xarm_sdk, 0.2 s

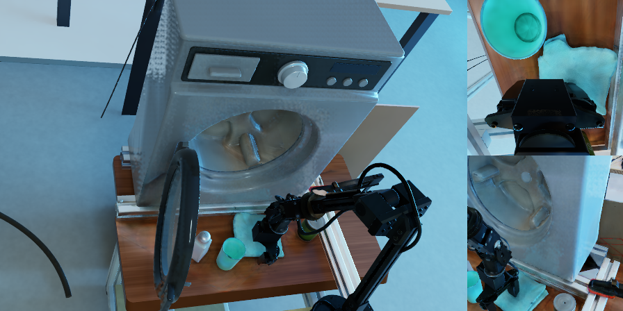R 199 52 31, -2 -1 -100, 99 -15 -2, 50. Camera -202 501 937, 54 -37 -76, -21 -93 30
arm.set_servo_cartesian([199.1, 52.1, 31.1, -179.0, 0.6, 81.4])
arm.set_gripper_position(850)

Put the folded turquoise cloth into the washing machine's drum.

arm.set_servo_cartesian([201.0, 52.6, 30.1, -179.4, 0.4, 81.0])
